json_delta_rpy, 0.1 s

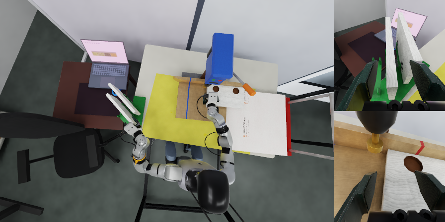R 483 -66 137, 87 -5 -48, 7 -97 23, 59. L 240 426 194, 63 68 -38, 73 -68 -1, 49. Camera 234 196 884, 13 2 -99, 12 -99 0

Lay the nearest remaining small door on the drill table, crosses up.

{"right": {"position": {"x": 0.1, "y": 0.2, "z": 0.3}}, "left": {"position": {"x": 1.3, "y": 2.1, "z": -1.5}, "rotation": {"roll": -0.4, "pitch": 0.3, "yaw": 0.4}, "grip": 0.61}}
